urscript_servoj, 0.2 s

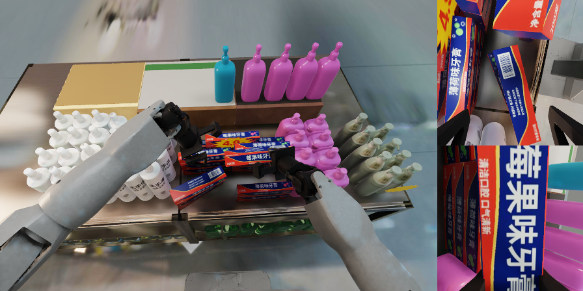R joints 8 -26 20 115 67 -14 45, 519 -134 283, 74 24 -62, 62 11 78, 32. L joints 29 40 -46 -100 -13 53 75, 513 109 296, -3 -36 -93, -97 -22 12, 74. Torso joints -39. Base. Head 0 58. Camera 161 61 934, 52 -2 -85, -2 -100 1
servoj([0.1434, -0.4485, 0.3570, 2.0045, 1.1770, -0.2427, 0.7768]) # right
rq_move(164) # right
servoj([0.5074, 0.7061, -0.7946, -1.7532, -0.2291, 0.9279, 1.3134]) # left
rq_move(45) # left
set_torso([-0.039])
set_base([0.000, 0.000, 0.0000])
set_head([0.0000, 1.0163])

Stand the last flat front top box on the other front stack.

servoj([0.1238, -0.4888, 0.3207, 2.0334, 1.0673, -0.2713, 0.9754]) # right
rq_move(209) # right
servoj([0.4041, 0.7068, -0.6928, -1.7934, -0.3506, 0.9394, 1.3457]) # left
rq_move(42) # left
set_head([0.0000, 1.0177])
